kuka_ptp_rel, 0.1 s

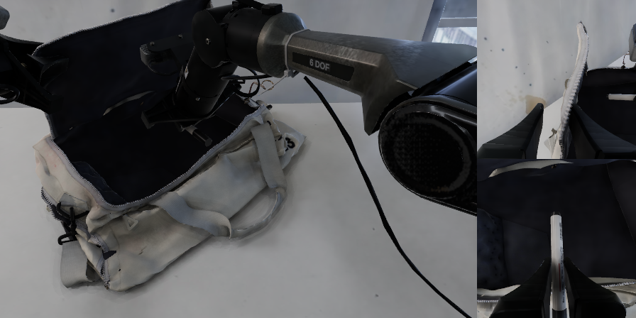R joints 38 131 -119 2 47 -2, 470 69 151, 46 36 -81, 63 -78 1, 12. L joints 2 83 -47 54 -30 -21, 435 238 276, 92 -32 -21, -38 -82 -42, 29. Camera -2 -25 449, 78 1 -63, 0 -100 -1

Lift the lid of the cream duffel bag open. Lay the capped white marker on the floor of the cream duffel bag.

R: PTP_REL {A1 0.19, A2 0.60, A3 -1.08, A4 0.01, A5 0.50, A6 -0.01}
R: GRIP(0.0)
L: GRIP(28.0)
